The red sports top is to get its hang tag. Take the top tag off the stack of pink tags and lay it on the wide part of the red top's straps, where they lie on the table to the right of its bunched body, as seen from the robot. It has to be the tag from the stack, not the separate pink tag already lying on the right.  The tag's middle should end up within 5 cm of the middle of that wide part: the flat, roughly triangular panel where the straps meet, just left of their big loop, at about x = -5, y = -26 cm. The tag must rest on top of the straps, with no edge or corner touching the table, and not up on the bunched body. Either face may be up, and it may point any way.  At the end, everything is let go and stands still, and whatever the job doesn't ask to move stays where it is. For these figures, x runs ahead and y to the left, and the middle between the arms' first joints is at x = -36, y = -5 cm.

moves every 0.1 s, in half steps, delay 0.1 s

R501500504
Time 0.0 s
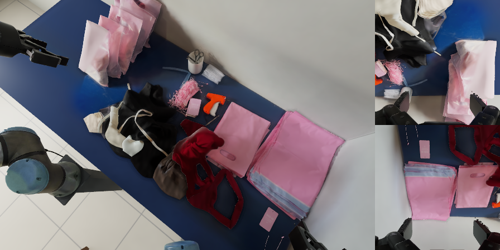C572 R570613225530586542418501557088 L403616343527587540419498559088

R508502516500498504500
R516504537496494508500
R524510559496492512500
R526518582493488515500
R527530607492488518500
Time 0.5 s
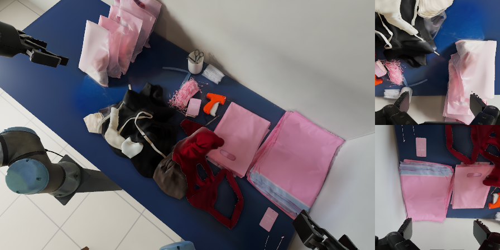C572 R574615235523588541415497553088 L403616343527587540419498559088

R522544635487484517500
R513562662485484516500
R496580685483482517500
R471602705480482516500
R441624716477482513500
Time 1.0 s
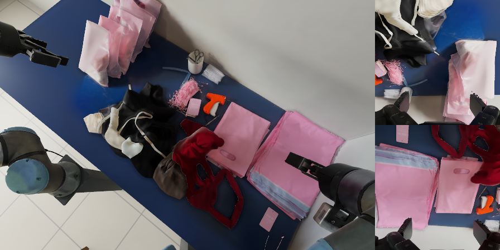C572 R575630273505595531410490542088 L403616343527587540419498559088

R409646721476482509500
R379662715477482506500
R353674701478482504500
R334680679477482500500
R322680653478484498500
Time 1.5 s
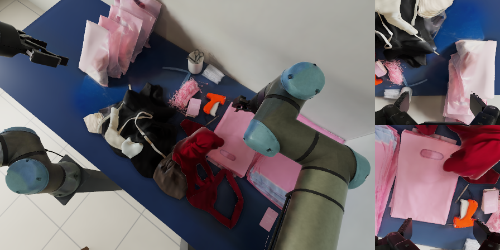C572 R547666321497599513405493531088 L403616343527587540419498559088

R322672623482484496500
R334656593486486497500
R356632566488488496500
R390600543492492495500
R432562523494496496500
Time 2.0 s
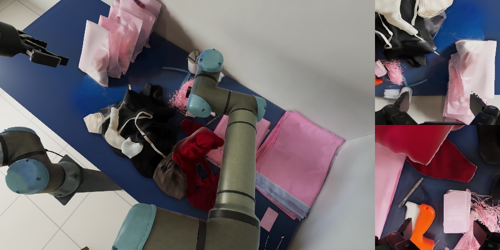C572 R511700341500600501402499521088 L403616343527587540419498559088

R471528509
R492508503
hold
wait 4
R499522503
R500562504
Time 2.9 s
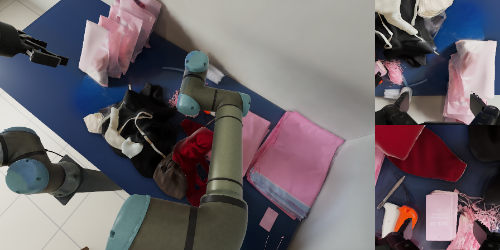C572 R507704343500600500402500520088 L403616343527587540419498559088

R500578504
R499550503
R498516501
R500500500
hold
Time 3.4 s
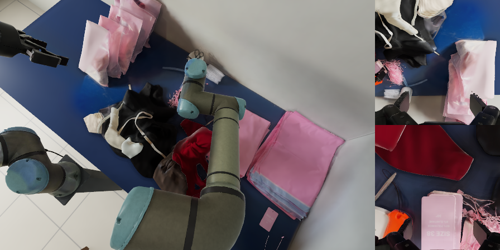C572 R507714343500600500402500520088 L403616343527587540419498559088

hold
R500500500500502500460
R500500500500502500460
R502500499500500500460
R502500499500500500460
R499500498500500500476
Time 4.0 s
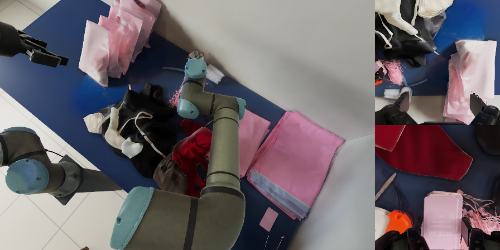C572 R507714343500600500402501520047 L403616343527587540419498559088

R499500498500502500484
R499500498500500500484
R499500498500500500484
R499482498
R499464498
R508424488
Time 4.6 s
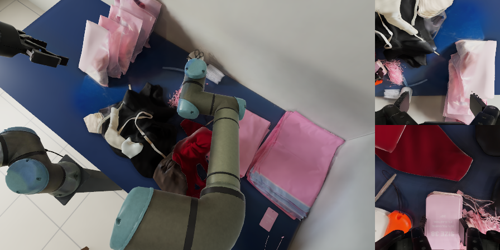C572 R507712343500600499402501521047 L403616343527587540419498559088

R516398479502504499490
R535390455503506501490
R545402438500508500490
R555408424500508500490
R553410425500508500490
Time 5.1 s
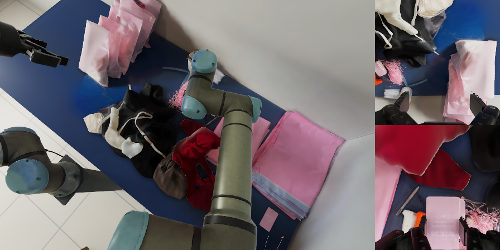C572 R514690333500600499403501525047 L403616343527587540419498559088

R556412422503506501490
R554412422503506501490
R549420431502506499490
R542430440500506500490
R525460465
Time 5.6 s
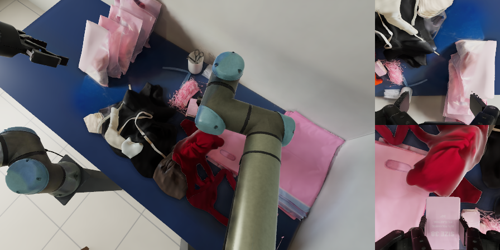C572 R526672316500600500405500530047 L403616343527587540419498559088

R511482483
hold
hold
R498496501
R498496501
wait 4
R502502495
R504510477
R507524450
R510536424500504500490
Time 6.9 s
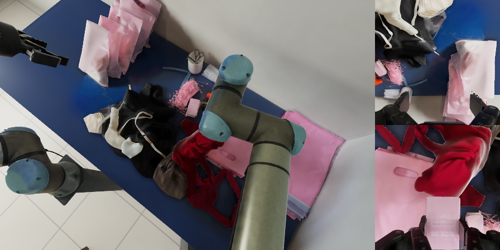C572 R528671310500600500405500531047 L403616343527587540419498559088

R510548400
R505558381
R499568364500504500490
R492574352
R485578344500506500490
